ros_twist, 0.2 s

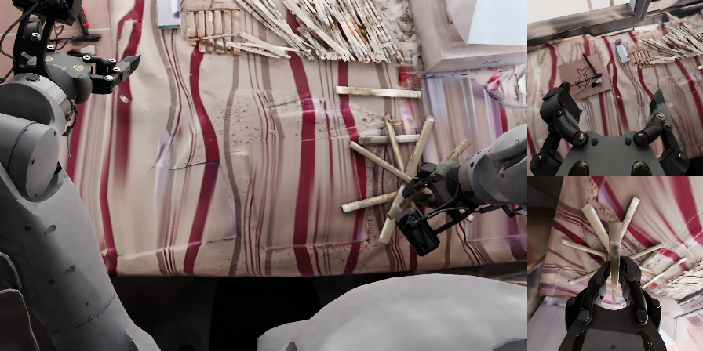R 260 -182 91, -1 18 -98, 79 61 10, 15. L 451 348 217, 77 -21 -60, -25 -97 1, 121. Camera 152 204 852, 18 -15 -97, -2 -99 15

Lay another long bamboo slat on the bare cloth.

right_twist: {linear: {x: -0.029, y: 0.093, z: 0.005}, angular: {x: -0.05, y: 0.06, z: -0.21}}
right_gripper: {position: 0.000}
left_twist: {linear: {x: 0.000, y: 0.000, z: 0.000}, angular: {x: 0.00, y: 0.00, z: 0.00}}
left_gripper: {position: 0.121}
